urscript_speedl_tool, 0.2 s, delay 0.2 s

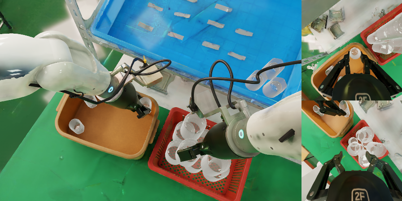R 114 650 138, -19 97 13, 90 12 42, 85. L -22 736 287, 31 94 18, 52 -1 -85, 40. Camera 886, 0 92 38, 100 0 0

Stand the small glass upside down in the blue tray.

speedl(in_tool([0.010, -0.012, -0.031, 0.38, 0.35, 0.20]), a=5) # right
rq_move(68) # right
speedl(in_tool([0.046, 0.051, -0.093, -0.39, 0.32, -0.14]), a=5) # left
rq_move(255) # left
